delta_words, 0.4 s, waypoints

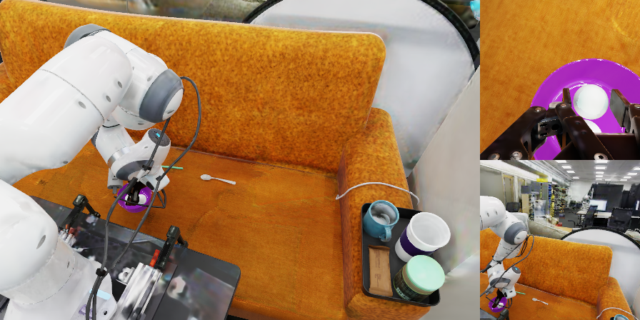R -393 1026 620, -47 88 -6, -13 0 99, 45. Camera 1065, 0 79 61, 100 0 0

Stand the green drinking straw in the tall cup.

R right 11 up 58 away 11 cw 1 open 1
